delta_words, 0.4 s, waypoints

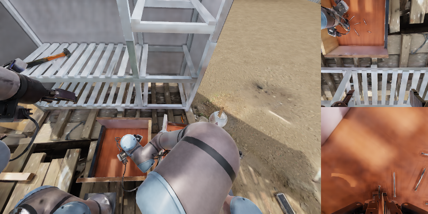R -171 854 211, -6 100 7, -61 -10 78, 9. L -371 344 283, -1 88 47, -100 0 -2, 87. Camera 897, 1 81 59, 100 -1 0

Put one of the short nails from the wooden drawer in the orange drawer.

R left 1 down 10 tipaway 0 L open 1
